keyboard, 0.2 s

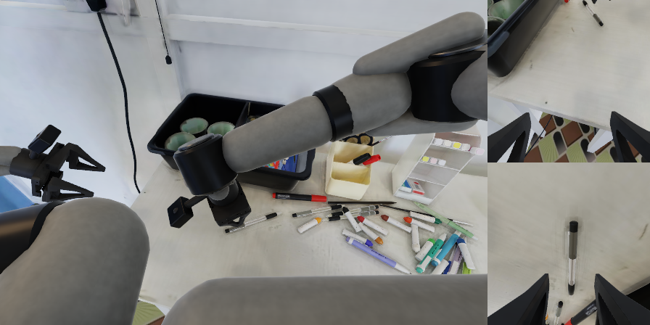R -22 449 278, 20 98 7, -36 1 93, 38. L -333 406 340, 86 50 5, 5 1 -100, 69. Base. Camera 512, -1 72 69, 100 1 0

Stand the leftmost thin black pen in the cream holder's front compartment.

R> a1 x1
